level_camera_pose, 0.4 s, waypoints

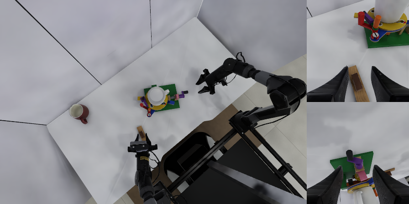R 257 905 263, -48 84 -25, 13 -21 -97, 47. L -58 901 -2, -7 60 80, 100 0 9, 36. Camera 1022, 0 98 20, 100 0 0
R564726316452584475513479403047 L486725249493560580600500509036

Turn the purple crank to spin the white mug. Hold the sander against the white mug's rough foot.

R564726316452584475513478403048 L486722251496557582600501505036
